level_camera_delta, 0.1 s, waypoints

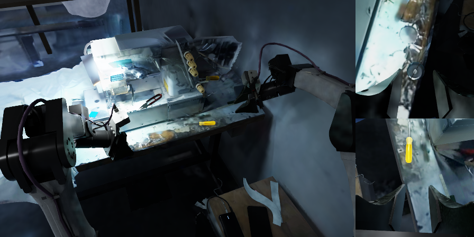R 223 565 625, -88 47 8, -5 -25 97, 36. L -176 643 491, 74 53 42, 53 -8 -84, 47. Camera 664, 0 71 70, 100 0 0

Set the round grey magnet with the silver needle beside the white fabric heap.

R501507499499501499501 L498504501498500501471
